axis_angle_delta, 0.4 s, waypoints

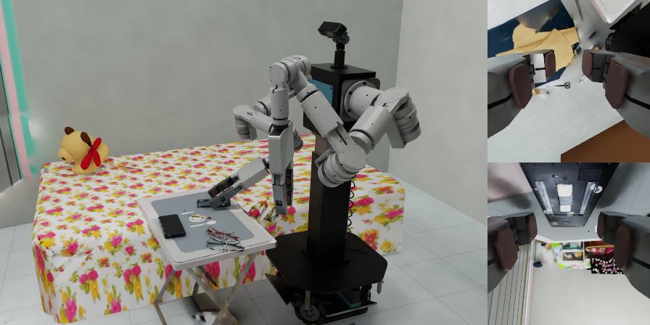R 525 -129 27, 82 -19 -54, 24 97 3, 101. L 435 435 222, -9 -2 -100, -65 -75 8, 51. Camera 1028 1678 881, -32 -88 -34, -94 34 0

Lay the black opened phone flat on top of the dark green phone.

right position: 0.1 -0.2 -0.7; rotation: -0.27 -0.25 -0.93 0.3
left rotation: -0.71 -0.43 0.56 0.1; gripper: 5.0
